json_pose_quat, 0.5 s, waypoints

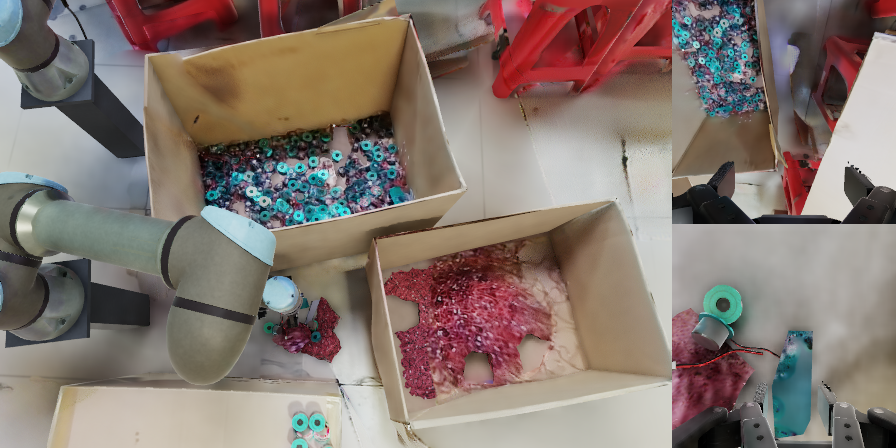R 460 -297 23, 0 0 -100, -4 100 0, 44. L 377 318 825, 49 -2 -87, 3 100 0, 88. Camera 571 -405 1304, 3 25 -97, 99 -12 0
{"right": {"position": [0.460, -0.297, 0.023], "rotation": [0.002, -0.018, 1.000, 0.001], "gripper": 0.044}, "left": {"position": [0.377, 0.318, 0.825], "rotation": [0.251, 0.013, 0.968, -0.005], "gripper": 0.088}}

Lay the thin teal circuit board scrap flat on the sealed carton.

{"right": {"position": [0.461, -0.297, 0.012], "rotation": [0.002, -0.018, 1.000, 0.002]}}
